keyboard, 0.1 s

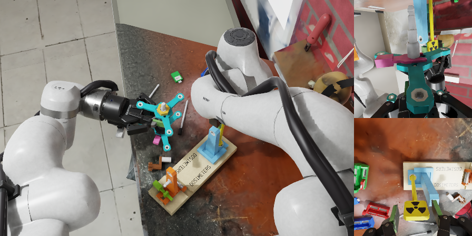R 135 1018 613, 0 100 0, -60 0 -80, 62. L -40 989 587, 96 0 -27, 27 1 96, 22. Camera 1208, 0 86 51, 100 0 0

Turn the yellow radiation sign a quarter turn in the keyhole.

R> e1 x1 L> x22
